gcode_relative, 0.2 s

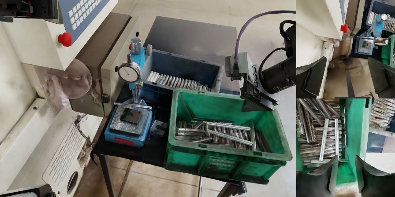R 345 -199 182, 22 52 -83, 97 -5 23, 35. L 275 257 427, 82 -1 -58, 1 -100 2, 87. Camera -78 37 617, 68 3 -73, 8 -100 3

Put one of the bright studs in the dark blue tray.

T1 G91 G1 X0.4 Y-9.0 Z-30.3 A-6.8 B2.2 C-3.3 S34.2
